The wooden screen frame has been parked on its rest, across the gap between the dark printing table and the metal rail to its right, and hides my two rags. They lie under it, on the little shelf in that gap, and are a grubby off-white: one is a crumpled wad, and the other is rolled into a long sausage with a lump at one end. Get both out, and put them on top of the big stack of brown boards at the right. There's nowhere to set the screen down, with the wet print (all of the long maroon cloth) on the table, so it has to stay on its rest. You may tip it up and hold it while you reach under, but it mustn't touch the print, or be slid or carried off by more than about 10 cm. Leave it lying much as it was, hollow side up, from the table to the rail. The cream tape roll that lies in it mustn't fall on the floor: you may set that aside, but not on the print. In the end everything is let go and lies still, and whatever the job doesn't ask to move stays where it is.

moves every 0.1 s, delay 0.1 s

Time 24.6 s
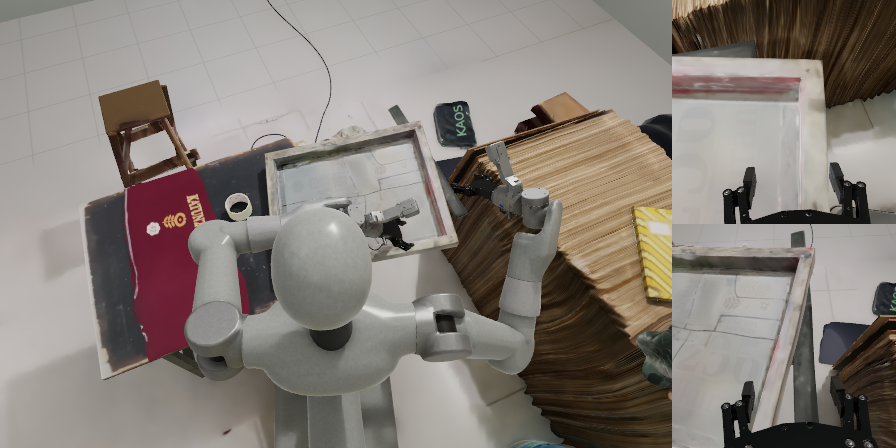C561 R597746425464560572590501544071e609748311 L559775395573565520523504403070e433727365

L512502496
L512502495501502500500
L511501495501503500500
L509502496
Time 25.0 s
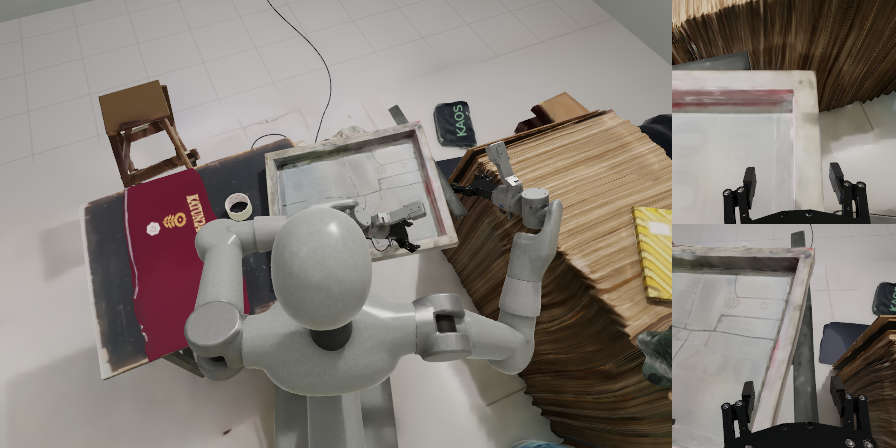C561 R597746425464560572590501544071e609748311 L563775393574564519520505402070e436727366

L509502497
L508501497500502500500
L507501497
L506502498
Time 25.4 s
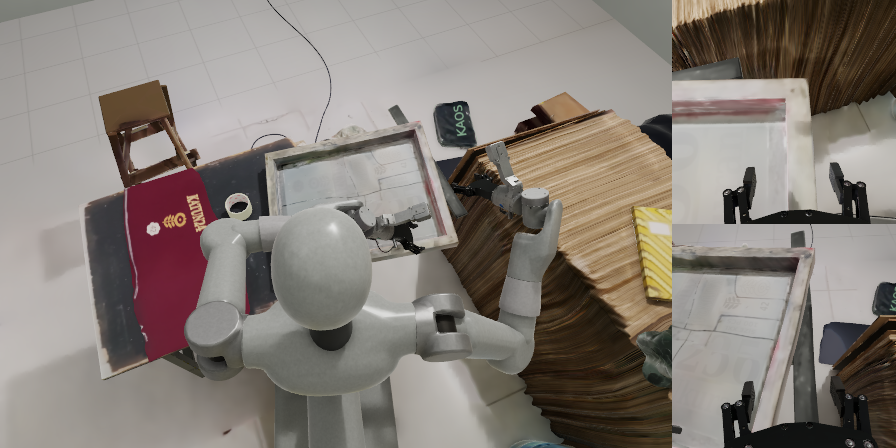C561 R597746425464560572590501544071e609748311 L566776392575564517519505402070e439727366

L506501498
L505501498501501500500
L505502498
L504502498
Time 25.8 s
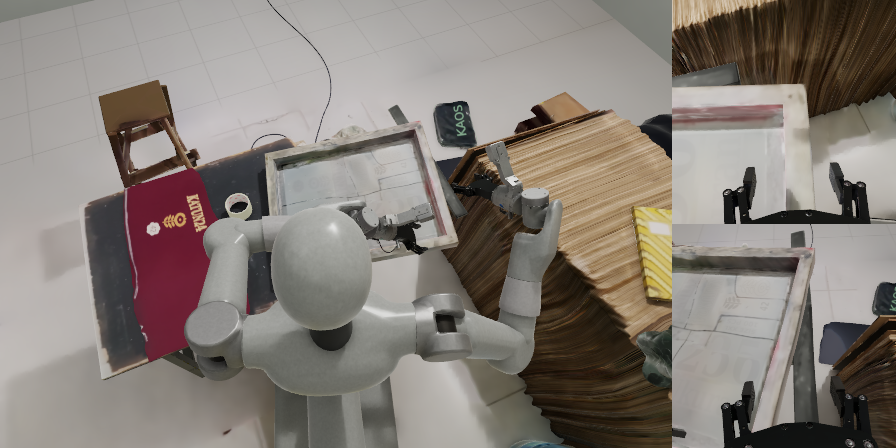C561 R597746425464560572590501544071e609748311 L568775392575564517518505402070e441727366

L504502498500501500500
L504502498
L504502498
L504502497501502500500
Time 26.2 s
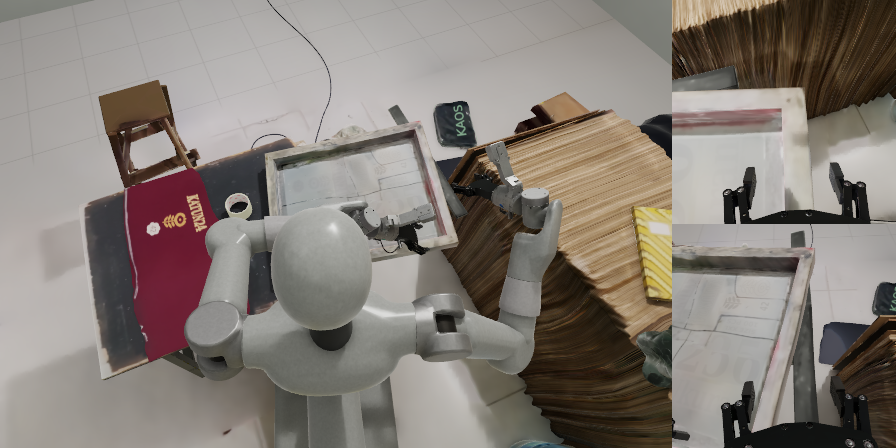C561 R597746425464560572590501544071e609748311 L570776392575564517517505402070e442727366

L503502498
L503502498
L503501498
L504501498
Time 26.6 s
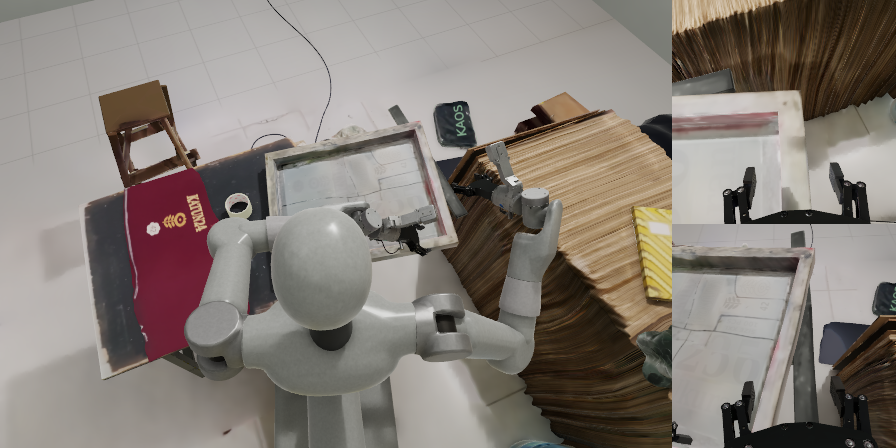C561 R597746425464560572590501544071e609748311 L571776391576563516516506401070e443727366

L503501499
L503501499
L503501499
L502501499
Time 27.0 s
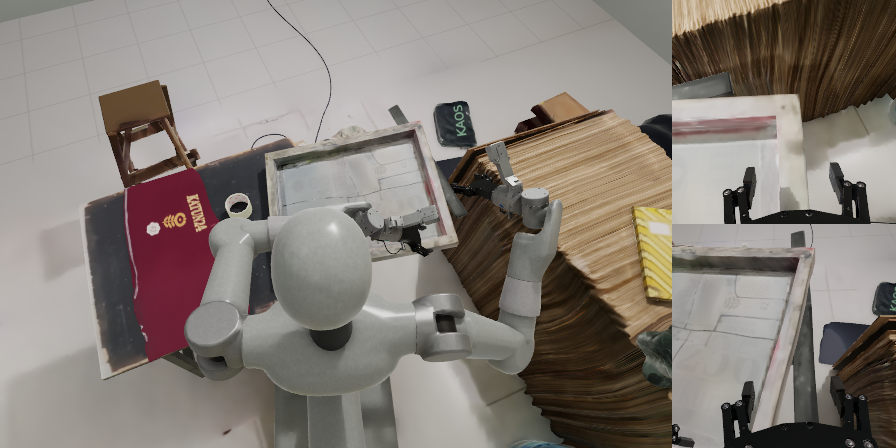C561 R597746425464560572590501544071e609748311 L572776391576563516516506401070e444727366

L501502499
hold
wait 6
L503505501500501500490
L506510501500501500490
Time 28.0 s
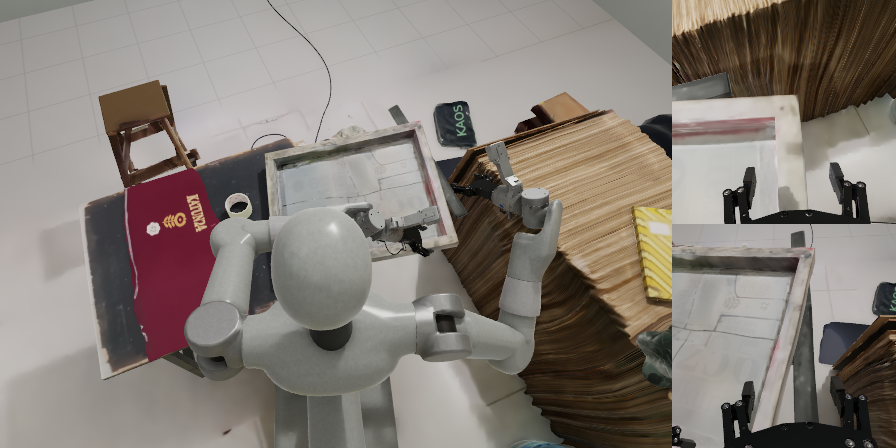C561 R597746425464560572590501544071e609748311 L573777391576563516515506401067e445727366

L507513501500500500493
L505510500
L505510500
L507511501
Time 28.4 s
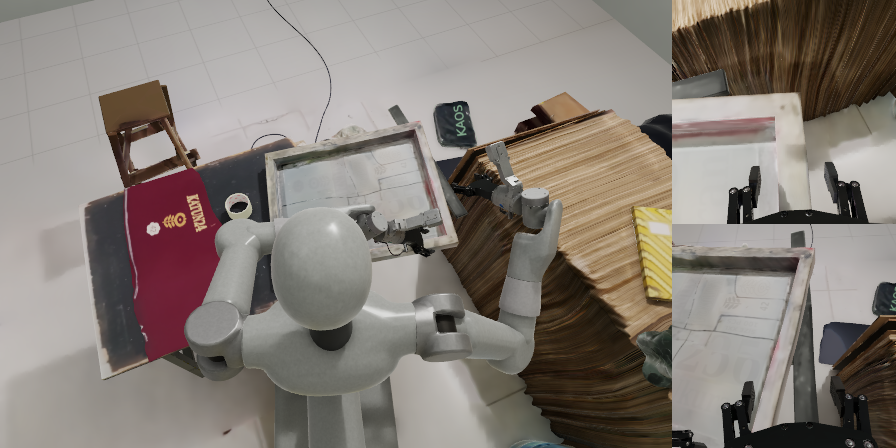C561 R597746425464560572590501544071e609748311 L575781392576563516515507401061e448728365

L508513500
L507513500
L505510500
L505508501
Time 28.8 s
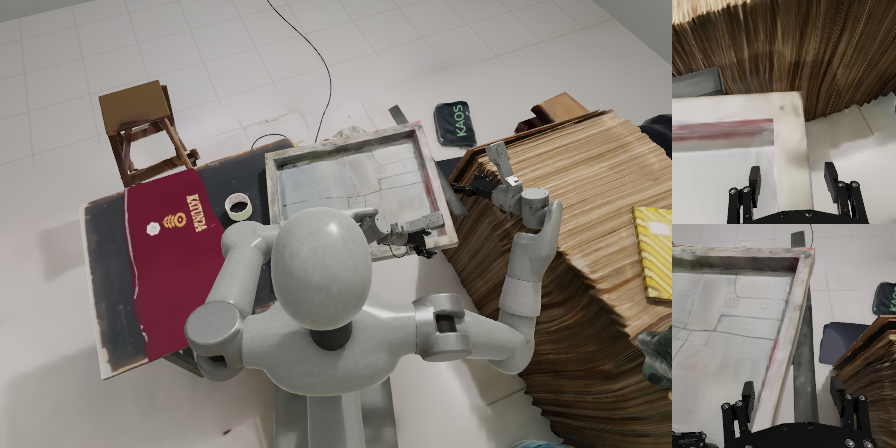C561 R597746425464560572590501544071e609748311 L577786392576564516515507401061e451730364

L506508501
L504506500500501500460
L501502499499501500460
L500499500500500500460e499505498
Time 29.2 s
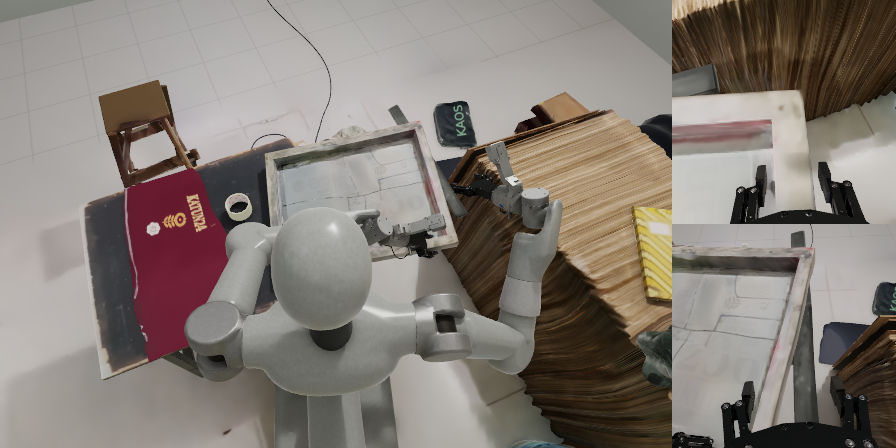C561 R597746425464560572590501544071e609748311 L579789392576564515514506401032e453731364

L500499500500500500469e499505498
L501499500499500499469
L500499500499500499469
L499494500498500498490
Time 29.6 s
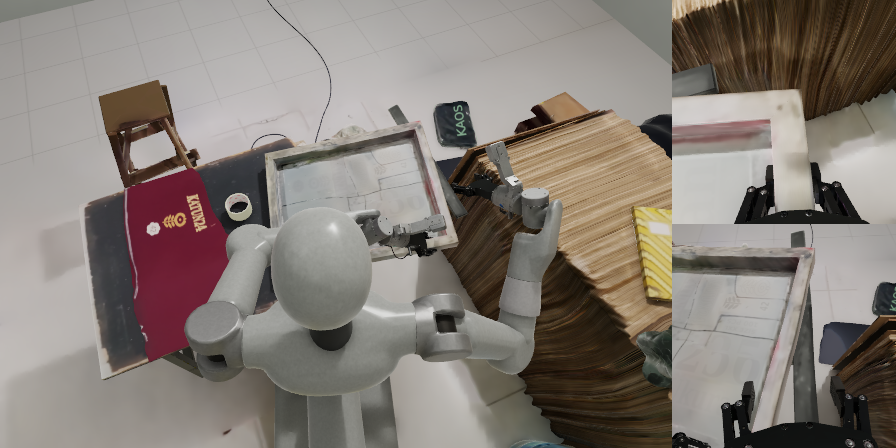C561 R597746425464560572590501544071e609748311 L579789392575564515514507401032e453732363

L498489501498500497490
L496482503496500495490
L494477504495500494490
L493473504497500493490
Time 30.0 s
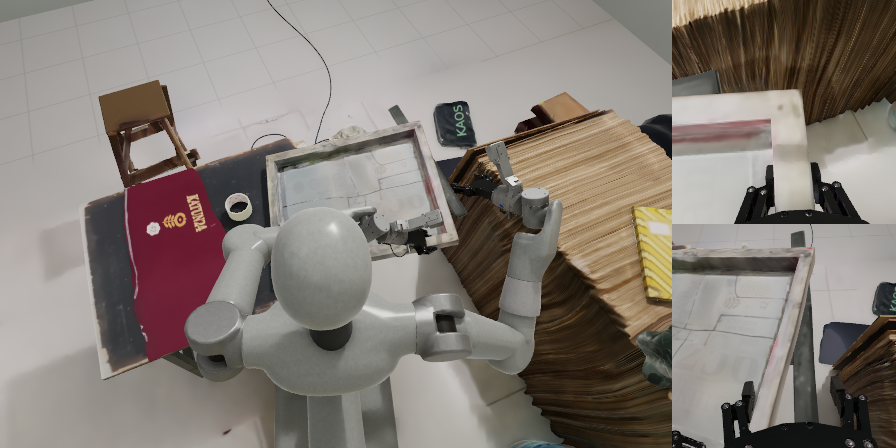C561 R597746425464560572590501544071e609748311 L578784392578561513514502401032e450731364

L492472503500499493490
L495480504501499495490
L500487504
L501492504
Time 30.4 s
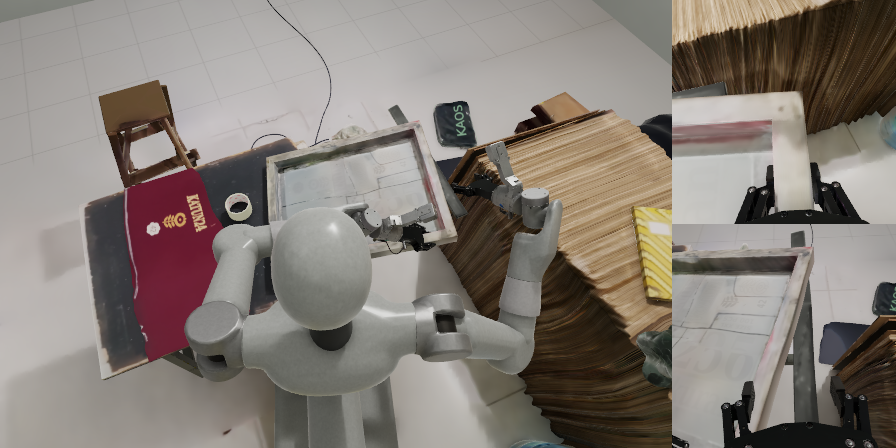C561 R597746425464560572590501544071e609748311 L576778392582556512514500401031e445731364

L501493504
L501493504
L501493504
L501494504
L500496502
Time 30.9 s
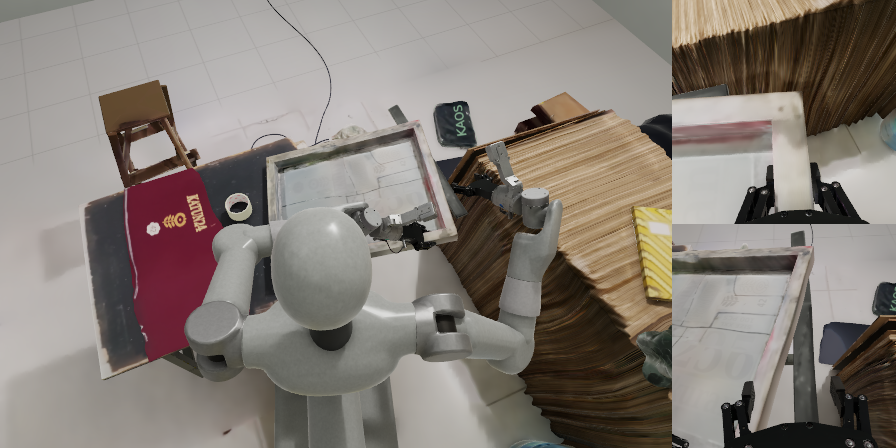C561 R597746425464560572590501544071e609748311 L576777392582555512514500401031e445731364

L500498501
hold
hold
R504500501 L499494501501500499490
R507500503 L497488501501499497490
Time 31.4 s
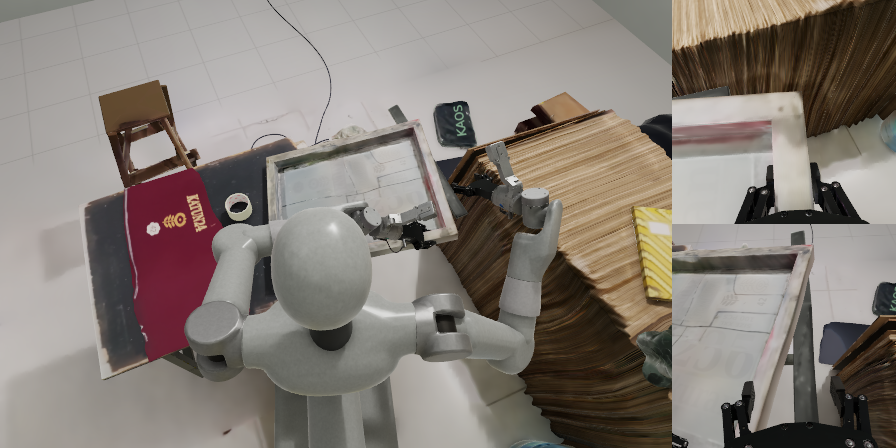C561 R598747425464560572590501544071e609748311 L576776392583555512514500401031e444731364

R508500503 L497487502502499496490
R506499503e509490496 L496487501502500496490
R505499503e510488495 L495488499501500497490
R507503501 L495487500501499496490
